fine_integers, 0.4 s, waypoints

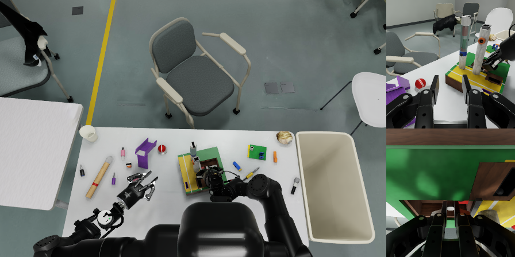R 398 -17 54, 56 15 -82, -28 96 -2, 14. L 308 227 201, 76 -60 -26, -62 -78 0, 38. Camera 28 29 1372, 41 3 -91, 6 -100 0
39782,-1709,5410,-3602,25050,915,1367,30797,22681,20112,20995,-7329,16031,3756

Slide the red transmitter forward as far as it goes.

39793,-1945,5334,-3609,25076,1078,2546,30774,22648,20120,20923,-7373,16075,3792
